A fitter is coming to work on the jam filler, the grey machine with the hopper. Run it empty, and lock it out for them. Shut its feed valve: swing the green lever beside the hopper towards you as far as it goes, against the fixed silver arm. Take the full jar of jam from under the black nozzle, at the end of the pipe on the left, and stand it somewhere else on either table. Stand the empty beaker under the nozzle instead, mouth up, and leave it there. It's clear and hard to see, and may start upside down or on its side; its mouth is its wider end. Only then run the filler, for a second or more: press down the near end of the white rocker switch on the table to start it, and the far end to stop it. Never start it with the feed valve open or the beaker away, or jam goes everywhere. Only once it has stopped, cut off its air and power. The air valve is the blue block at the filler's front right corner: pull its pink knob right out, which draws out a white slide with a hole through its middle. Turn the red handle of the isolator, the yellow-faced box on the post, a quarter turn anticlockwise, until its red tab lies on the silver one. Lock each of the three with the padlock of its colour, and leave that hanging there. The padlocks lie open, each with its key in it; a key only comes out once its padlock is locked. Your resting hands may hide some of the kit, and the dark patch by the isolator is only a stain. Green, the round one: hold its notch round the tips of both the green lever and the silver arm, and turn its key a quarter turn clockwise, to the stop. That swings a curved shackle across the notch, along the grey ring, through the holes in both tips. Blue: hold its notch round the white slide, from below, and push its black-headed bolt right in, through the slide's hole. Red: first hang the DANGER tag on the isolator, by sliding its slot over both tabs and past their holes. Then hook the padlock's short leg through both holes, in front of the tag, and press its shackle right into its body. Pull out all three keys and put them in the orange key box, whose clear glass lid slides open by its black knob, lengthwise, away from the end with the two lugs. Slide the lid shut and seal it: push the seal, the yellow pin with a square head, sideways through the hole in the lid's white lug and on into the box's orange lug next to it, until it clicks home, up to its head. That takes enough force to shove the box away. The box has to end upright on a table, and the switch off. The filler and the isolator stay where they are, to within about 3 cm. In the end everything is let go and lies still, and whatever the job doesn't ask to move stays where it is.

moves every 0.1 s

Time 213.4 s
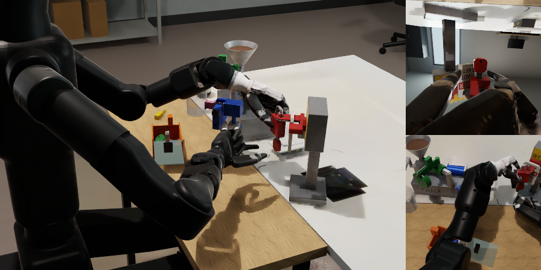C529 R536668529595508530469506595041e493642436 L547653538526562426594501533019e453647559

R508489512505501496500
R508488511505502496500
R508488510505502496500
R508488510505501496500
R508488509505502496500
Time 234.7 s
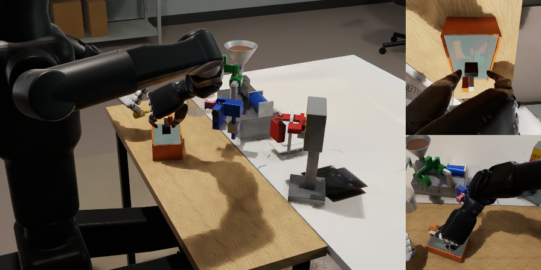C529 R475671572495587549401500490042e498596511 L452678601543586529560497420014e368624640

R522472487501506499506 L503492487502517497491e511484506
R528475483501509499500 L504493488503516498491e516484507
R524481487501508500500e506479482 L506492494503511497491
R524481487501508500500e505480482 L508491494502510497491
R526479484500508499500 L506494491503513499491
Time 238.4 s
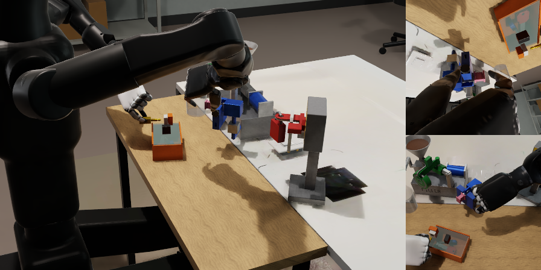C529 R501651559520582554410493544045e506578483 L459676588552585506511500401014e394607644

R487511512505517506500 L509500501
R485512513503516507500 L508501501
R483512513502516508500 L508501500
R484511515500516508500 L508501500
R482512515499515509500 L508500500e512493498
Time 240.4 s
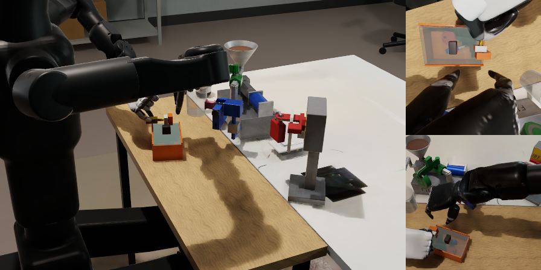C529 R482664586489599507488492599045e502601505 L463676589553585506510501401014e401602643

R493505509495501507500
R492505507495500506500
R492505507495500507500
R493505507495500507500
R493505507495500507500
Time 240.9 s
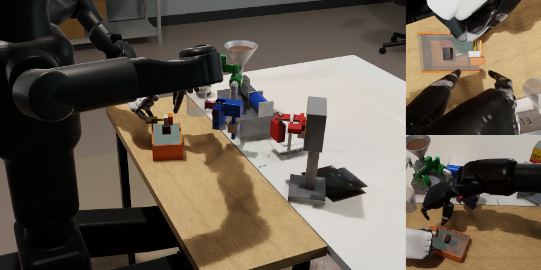C529 R480666589477597498490500600045e499604510 L463676589553585506510501401014e401602643

R494504505497500504500 Le504496499
R495503503 Le504496499
R496502501
R497502500
R498502500
R498502500
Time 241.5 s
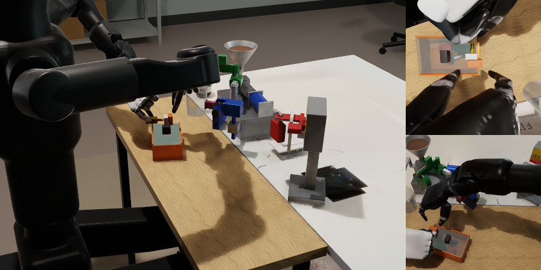C529 R479666590475597497491501600045e498605512 L463676589553585506510501401014e402601643

R498501500
hold
hold
hold
R498507499 L500501503
R497513499 L499502505
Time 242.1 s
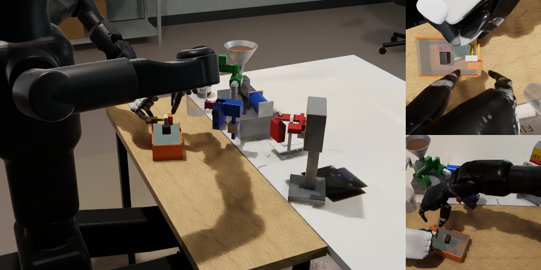C529 R478667590475597496490501600045e497606512 L463676589553585506510501400014e402601643

R498510500 L499502504
R498509501 L500501502
R500510501 L501500502
R500511500 L502500502
R500507500 L501501502
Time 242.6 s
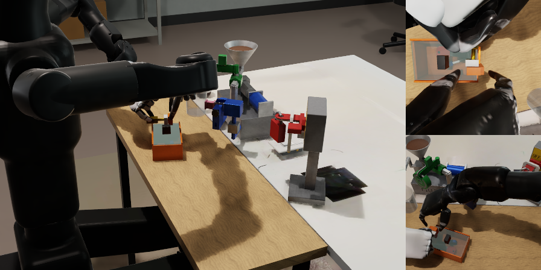C529 R477672590474596496490502599045e497609513 L463676589553584506510501400014e402601643

R500506500 L501501501
R500507500 L501501502
R500508500 L502501502
R499508500 L502501501
R499505500501500499460 L501500501
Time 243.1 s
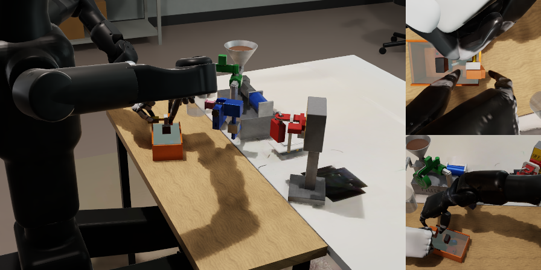C529 R476674590474596496490501600037e496611513 L464676589553584506510500400014e402601643

R501503501501501499460
R501502500500500499476 L500501502
R502502499500500499476 L500501502
R502501499500500500476 L500501502
R502502499 L500501502
R501502499
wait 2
L503500501
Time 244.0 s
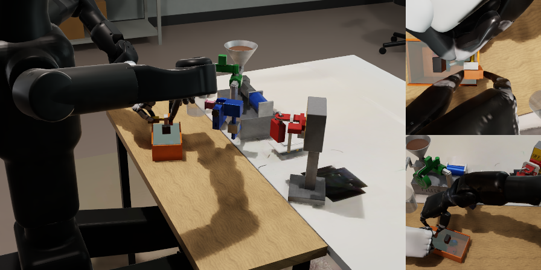C529 R476675590474597497491500600029e496611513 L464676589553584506510500400014e403601643

L507500501
L506500501
L507500501
L507499501
L507499502
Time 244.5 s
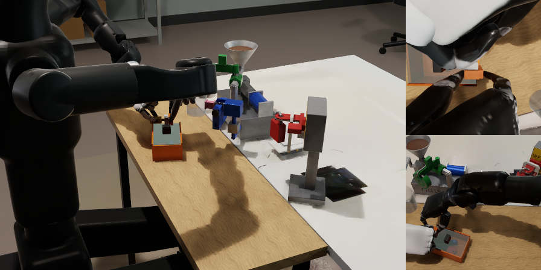C529 R477675590474597497491500600029e496611513 L466676589552585505509500400014e404601642

L509499502
L511500502
L510500502
R498500501 L507500502
R498500501 L504500503
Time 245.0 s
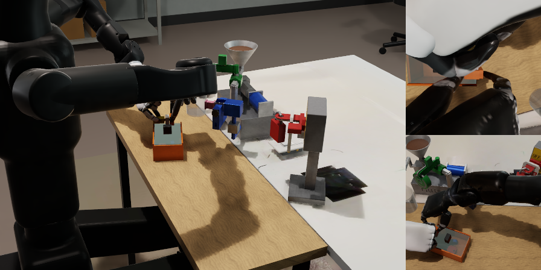C529 R477675590475597498491500600029e497611513 L468676589552585505509500400014e406601642

R498499501 L504500502
R498499501 L504500502
R498500500 L504500502
R498499501 L504500502
L503500502
L503500502
L503500502
L503500502
L503500502
L503500502
L503500502
L503500502
L502500502
L502500502
L505500502
L507500502
L506500502
L505500502
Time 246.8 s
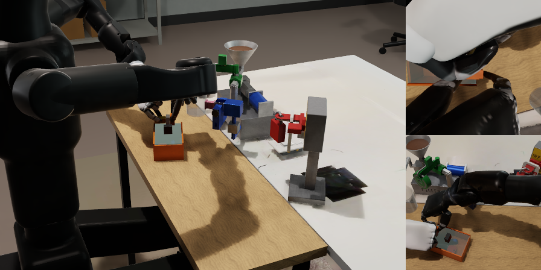C529 R478675590475597498491500600029e496611513 L469676589552585505509500400014e407602642

L504500502
L504500502
L504500502
L504500502
L504500502
L504500502
L504500502
L504500502
L504500502
L504500502
L504500502
L499500502
L493501502
L493501502
L496500501
L498500501500500500530
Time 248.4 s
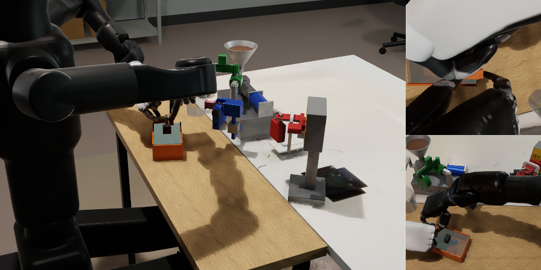C529 R477675591475597497491500600029e496611513 L468676589553585506510501400016e406602642

L498500500500500500530
R502500499 L498500500500500500518
R505500500 L497500498499501500505
R506500500 L497500498
R506500499 L498500498
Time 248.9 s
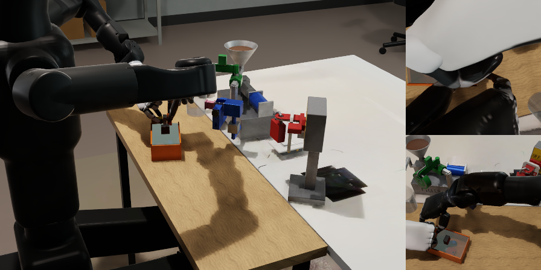C529 R476675590474597497489500599029e496611513 L469676590553584507510501401034e406601642

R505500499 L498500499
R505501500500501499526
R503501500500501499526
R502500500500501499515
R502499500500501499505
hold
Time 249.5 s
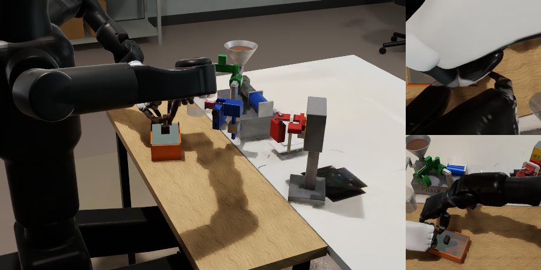C529 R476675590475597497490501600043e496611513 L468676590553584506510501401034e405601642

R502499501
hold
L495489499
L489479498
R503487500 L486473502
R506474500500499501500 L486472505
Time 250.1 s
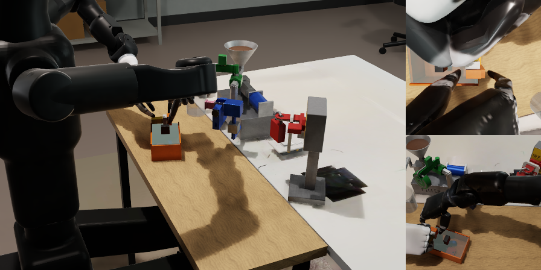C529 R476674590474596496490502599043e497610512 L463669589553585505509500400034e400597643

R511464498504501501500 L487474515
R513459498508503502500 L487476523
R515462491512505504500 L489478527
R516464487515507506500 L490480527
R518470479515508507500 L492484522e483482498
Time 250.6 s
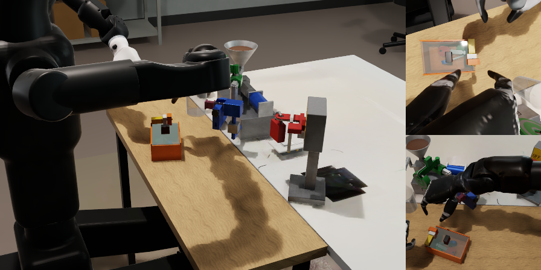C529 R480655587468594515496483599043e504604500 L456659598553585504509499400034e387589643

R520475475515509507500e518512447 L494487519e487483497
R520483469514510508500e515520443 L497489514
R520488466514510509500 L499491511
R521497462513511509500 L500495506
R521501460512511508500 L500498503
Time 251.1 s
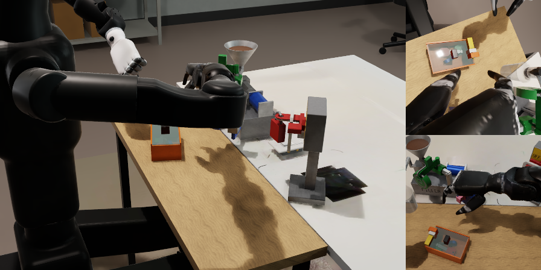C529 R487647574460581543514459590043e510611475 L454655603554584505510500400034e384584643

R515504470507508506500
R515508471506508505500 Le505491498
R515508469509510506500 Le506490498
R513509471507509506500 L502498500
R516516469505510505500 L503498499
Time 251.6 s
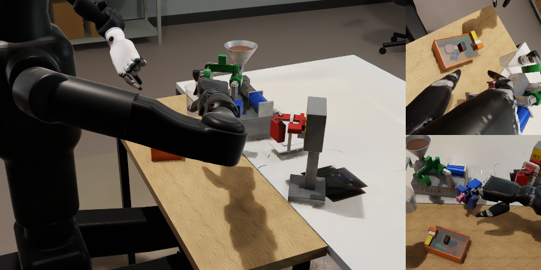C529 R494649560460570559531449581043e508620457 L454655604553585506510501400034e384583642

R517516469507511505500
R515517470506510505500e485524466
R515522471504510505500e484525469
R512522475504510505500
R510522477503509504500 Le505492498
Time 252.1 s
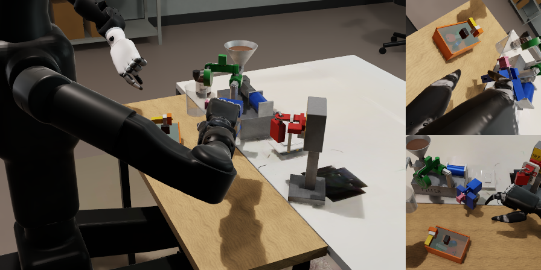C529 R501656549467561572546444569043e502629443 L454655604553585506510500401034e385582642

R509518481503507503500 Le505492498
R508515485502506502500
R505513489501505501500
R503510492500504501500
R503508494500503501500
